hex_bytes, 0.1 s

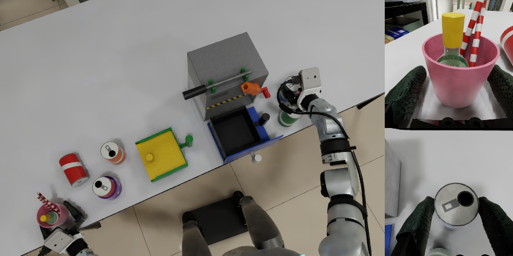R 307 788 379, -17 60 78, 98 0 22, 52. L -393 846 -3, -70 18 69, 70 -1 71, 74. Camera 869, 0 96 29, 100 0 0

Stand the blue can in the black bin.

8198027EE800800800DA38178027EC7F38107FC000
